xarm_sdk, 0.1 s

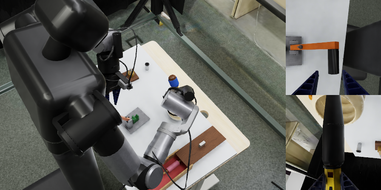R 443 -54 220, 46 52 -72, -88 39 -28, 21. L 180 50 201, -24 -48 -84, -93 -14 34, 36. Camera -134 -641 1369, 32 47 -83, 83 -56 0
right.set_servo_cartesian([442.9, -53.9, 219.5, -158.6, 39.2, -99.8])
right.set_gripper_position(174)
left.set_servo_cartesian([180.1, 50.0, 201.4, 158.1, -24.7, -72.1])
left.set_gripper_position(298)

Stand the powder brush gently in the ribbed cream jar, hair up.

right.set_servo_cartesian([482.6, -41.3, 234.1, -172.4, 48.5, -119.6])
right.set_gripper_position(0)
left.set_servo_cartesian([180.1, 50.1, 201.4, 158.0, -24.7, -72.1])
left.set_gripper_position(309)
